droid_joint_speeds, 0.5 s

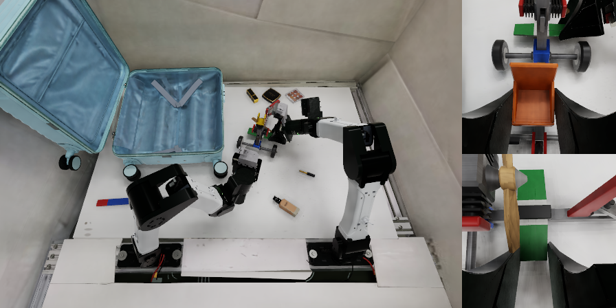R joints 8 120 75 -6 -50 -44, 451 -125 34, 28 82 -51, 94 -33 0, 32. L joints -61 109 41 53 -42 -9, 314 -24 74, 94 -30 -19, -30 -95 -2, 44. Camera -115 39 850, 51 0 -86, -1 -100 -1

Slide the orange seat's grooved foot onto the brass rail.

[0.00, 0.00, 0.00, 0.00, 0.00, 0.00, 0.78, 0.00, -0.01, -0.01, -0.01, -0.01, -0.01, 1.00]
